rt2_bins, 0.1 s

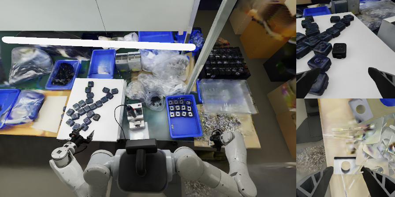R 143 -536 18, 4 17 -98, 97 -22 0, 47. L 256 405 183, 77 -32 -56, -39 -92 -1, 82. Camera -21 -28 1197, 45 -1 -89, -5 -100 -1

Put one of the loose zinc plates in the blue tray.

0 128 128 128 128 128 128 109 128 128 128 128 128 128 0
